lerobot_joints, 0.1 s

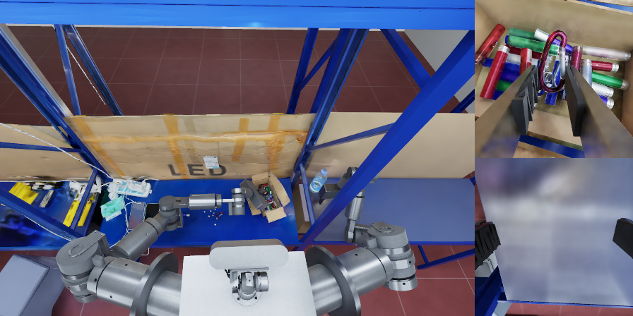R joints 121 -60 -71 -102 11 141 -7, 408 -523 75, -2 1 -100, 2 -100 -1, 96. L joints 28 99 1 -60 -45 55 -33, 457 -157 63, 27 -52 -81, -88 -47 0, 21. Camera -128 36 1299, 57 -4 -82, -4 -100 1
{"right_j1.pos": 120.7, "right_j2.pos": -60.3, "right_j3.pos": -71.1, "right_j4.pos": -102.5, "right_j5.pos": 11.0, "right_j6.pos": 140.9, "right_j7.pos": -7.5, "right_grip.pos": 100, "left_j1.pos": 28.0, "left_j2.pos": 98.7, "left_j3.pos": 1.1, "left_j4.pos": -59.9, "left_j5.pos": -45.1, "left_j6.pos": 54.9, "left_j7.pos": -33.2, "left_grip.pos": 21}

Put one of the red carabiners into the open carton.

{"right_j1.pos": 120.7, "right_j2.pos": -60.3, "right_j3.pos": -71.1, "right_j4.pos": -102.5, "right_j5.pos": 11.0, "right_j6.pos": 140.9, "right_j7.pos": -7.5, "right_grip.pos": 100, "left_j1.pos": 28.5, "left_j2.pos": 98.7, "left_j3.pos": 1.4, "left_j4.pos": -59.6, "left_j5.pos": -44.8, "left_j6.pos": 54.4, "left_j7.pos": -33.2, "left_grip.pos": 17}
